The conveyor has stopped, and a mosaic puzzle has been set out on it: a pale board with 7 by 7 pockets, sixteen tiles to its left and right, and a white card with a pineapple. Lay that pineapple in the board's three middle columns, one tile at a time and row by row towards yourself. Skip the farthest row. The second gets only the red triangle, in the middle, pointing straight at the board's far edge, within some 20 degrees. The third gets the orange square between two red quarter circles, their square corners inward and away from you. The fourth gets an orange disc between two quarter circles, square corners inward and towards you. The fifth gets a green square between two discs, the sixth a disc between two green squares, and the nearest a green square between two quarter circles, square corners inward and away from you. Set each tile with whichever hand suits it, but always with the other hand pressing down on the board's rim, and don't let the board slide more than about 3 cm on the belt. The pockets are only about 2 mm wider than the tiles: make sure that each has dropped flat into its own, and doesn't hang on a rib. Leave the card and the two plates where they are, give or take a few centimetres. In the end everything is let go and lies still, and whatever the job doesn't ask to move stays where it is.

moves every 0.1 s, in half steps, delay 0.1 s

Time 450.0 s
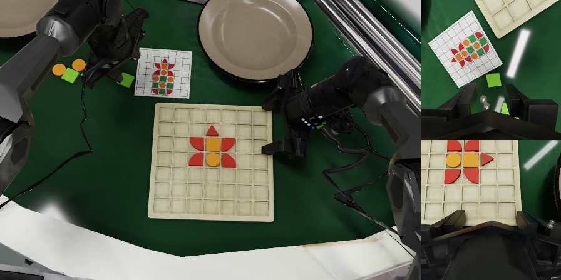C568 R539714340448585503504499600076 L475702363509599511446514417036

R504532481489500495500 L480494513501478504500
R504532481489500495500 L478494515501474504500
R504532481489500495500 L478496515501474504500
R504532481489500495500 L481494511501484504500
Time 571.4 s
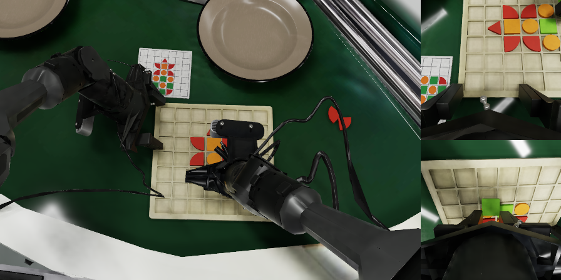C568 R521711314492595531400491501024 L491714341550587501498503400076

R496500503 L497526474491504505500
R496498503 L497524474490502503500
R496498503 L497524474490504503500
R496498503 L497526474491504505500
R496498503 L497524474490504503500
R496498503 L497524474490502503500
R496498503 L497524474491504505500
R496500503 L497524474491504505500
L497524474490502503500
L497526474490504503500
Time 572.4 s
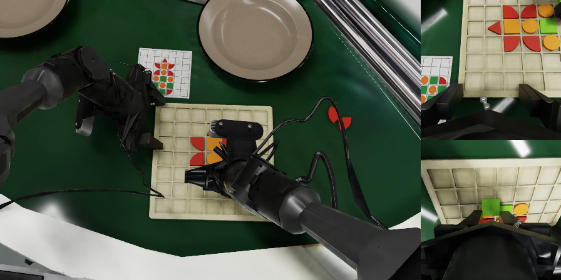C568 R520711314491595531400490501024 L491714341550587501498503400076

L497526474491504505500
R500508500500500498490 L497524474491504505500
R500516500496500497490 L497524474490502503500
R502520498496502497490 L497524474490504503500
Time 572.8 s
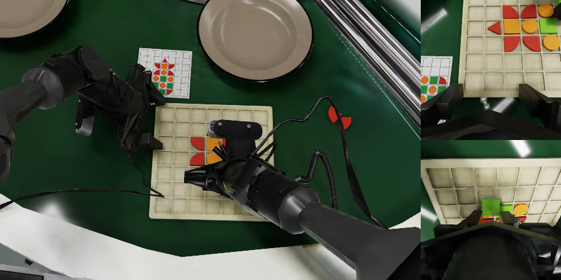C568 R520711314492595531400491500024 L491714341550587501498503400076

R504520497496502497490 L497526474491504505500
R505518493496502497490 L497524474490504503500
R507518493496502497490 L497524474490502503500
R517520492494504497490 L497526474491504505500
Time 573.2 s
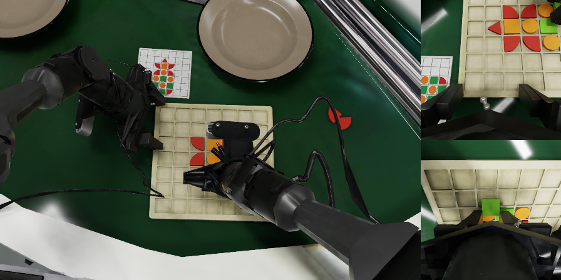C568 R520713314493595530400492500024 L491714341550587501498503400076

R527520492493508495490 L497526474491504505500
R535522491491508495490 L497524474490502503500
R545524490491512495490 L497524474490504503500
R542524478491508493490 L497526474491504505500
R535524463489502491490 L497524474491502505500
R531522464491502491490 L497524474490502503500
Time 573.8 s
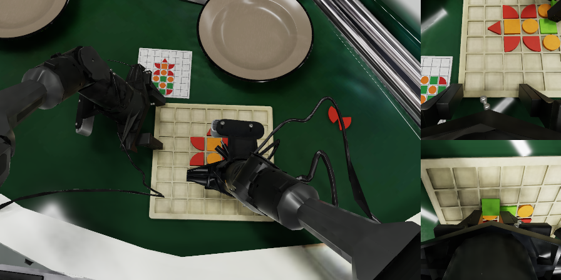C568 R521713315492595531400491501024 L491714341550587501498503400076

R526516470491502491490 L497526474490504503500
R526520468491502491490 L497526474491504505500
R528522466489502489490 L497524474491504505500
R521522459489498489490 L497524474490502503500
